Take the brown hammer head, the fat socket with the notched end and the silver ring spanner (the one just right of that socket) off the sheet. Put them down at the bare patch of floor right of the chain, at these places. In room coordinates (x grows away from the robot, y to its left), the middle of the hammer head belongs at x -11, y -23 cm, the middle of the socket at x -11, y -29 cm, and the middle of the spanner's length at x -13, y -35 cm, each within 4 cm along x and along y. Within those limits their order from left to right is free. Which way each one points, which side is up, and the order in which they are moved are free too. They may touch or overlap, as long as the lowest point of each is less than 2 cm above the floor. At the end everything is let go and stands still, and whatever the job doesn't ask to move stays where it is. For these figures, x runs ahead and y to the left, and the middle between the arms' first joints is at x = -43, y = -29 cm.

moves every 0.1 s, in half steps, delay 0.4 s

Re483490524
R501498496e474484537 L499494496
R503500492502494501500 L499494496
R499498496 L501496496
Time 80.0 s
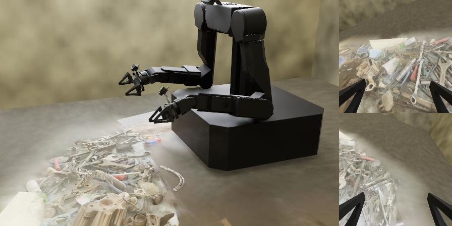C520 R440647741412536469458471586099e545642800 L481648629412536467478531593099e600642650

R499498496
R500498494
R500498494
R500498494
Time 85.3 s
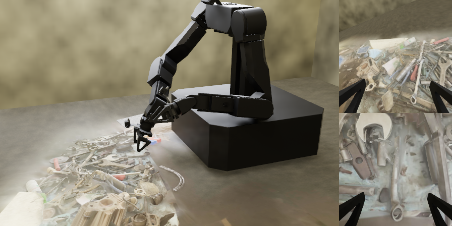C520 R460707693460591492479500598099e486618754 L481648629412536467478531593099e600642650

R503516499503504492460
R501514498501502492480
R501514503501502490495
R499514504503504492500
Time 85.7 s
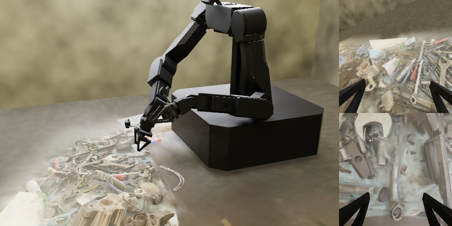C520 R461708693463592493479499598063e486618754 L481648629412536467478531593099e600642650

R497508501
R499510497
R499514497501502496500
R500516500502502494500
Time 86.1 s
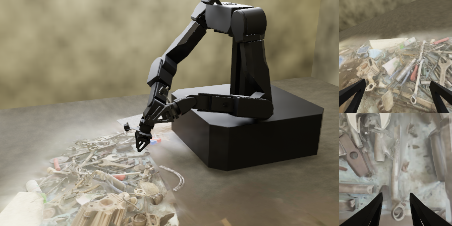C520 R462711693468595494480500598042e486618752 L481648629412536467478531593099e600642650

R500516500
R497516503501502496500
R499518504
R499514502
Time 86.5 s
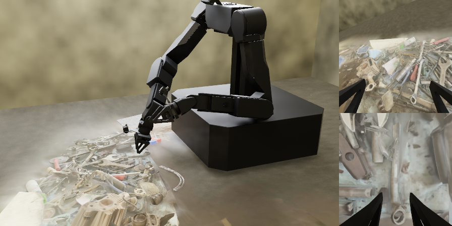C520 R462713693471595494481500598042e487618749 L481648629412536467478531593099e600642650

R501512503
R501512503
R502514501
R504514501
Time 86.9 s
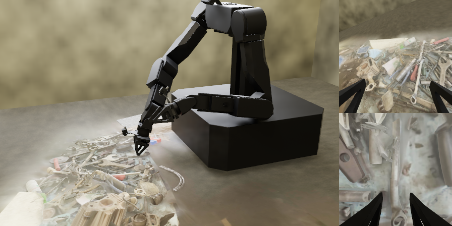C520 R461715693472596495482500598042e488618747 L481648629412536467478531593099e600642650

R504514501
R503514503
R502514505
R503514503
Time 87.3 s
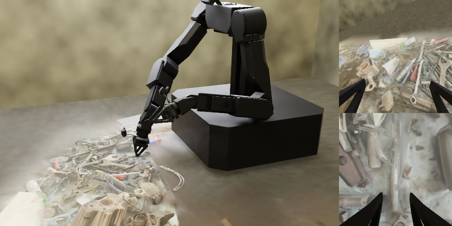C520 R460717692472596495482500598042e488618746 L481648629412536467478531593099e600642650

R504514501
R506514502
R505514504
R506516506
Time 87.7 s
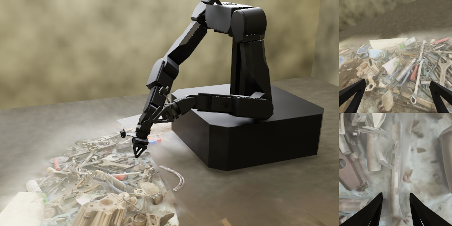C520 R458718692472596494482500598042e489618744 L481648629412536467478531593099e600642650

R506518506
R500500500500500500500
R500500500
R503500499
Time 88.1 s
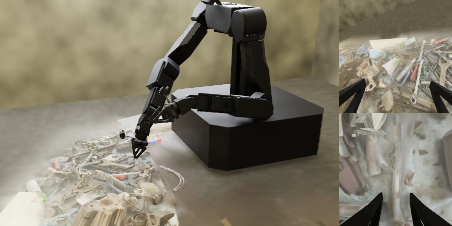C520 R458719692472596494482500598042e490618742 L481648629412536467478531593099e600642650

R509502499
R508502503
R506502500
R504504499
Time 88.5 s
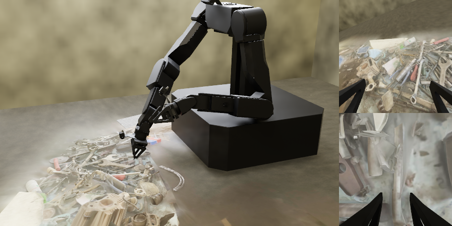C520 R457719691472596495482500598042e490618741 L481648629412536467478531593099e600642650

R505504504
R504504506
R504504506501500498460
R505506504501500498460
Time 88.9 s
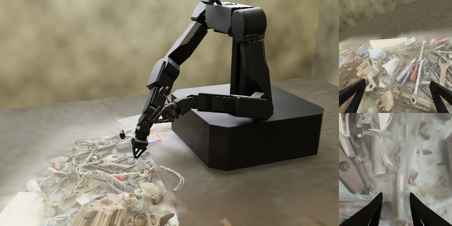C520 R458718690472596494482501598042e490618741 L481648629412536467478531593099e600642650

R505504504501500498473
R505504504501500498484
R502504505500500500484
R502504505500500500484
